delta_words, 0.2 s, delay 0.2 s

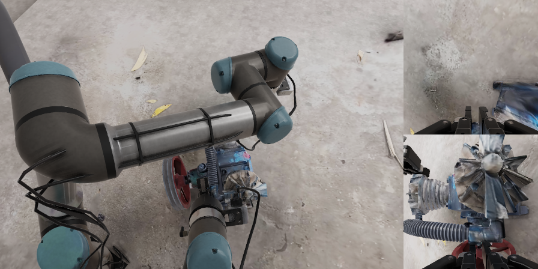R 8 767 329, -2 70 71, 13 71 -69, 13. L 135 779 584, -14 98 15, 19 17 -97, 13. Camera 1011, 0 83 55, 100 0 0

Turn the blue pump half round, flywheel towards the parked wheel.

R right 13 down 1 near 4 ccw 4 open 1 L left 13 down 3 away 6 ccw 5 tipleft 1 close 1
